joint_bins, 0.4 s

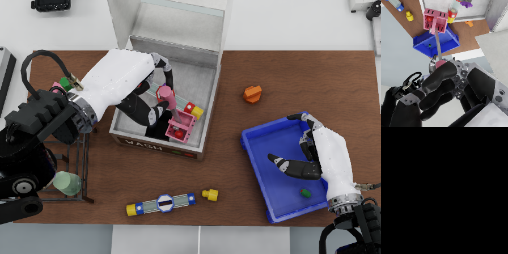R joints -16 -17 68 123 -109 -4 -33, 356 -139 178, 45 86 -24, 89 -43 14, 72, tips -57 98 189, -59 187 202, -63 120 151, -83 124 141, -103 129 132. L joints -70 48 -25 -118 55 -3 43, 385 61 333, -9 -74 -67, 97 -22 11, 17, tips 36 117 188, 39 172 198, 43 127 147, 64 131 139, 85 135 132. Camera 159 4 976, 26 3 -96, 2 -100 -3

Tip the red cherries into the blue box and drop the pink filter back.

128 128 128 128 128 128 128 212 128 128 128 128 128 128 128 128 128 128 128 128 128 128 128 108 95 143 145 130 133 128 0 128 128 128 128 128 128 128 128 128 128 128 128 128 128 128
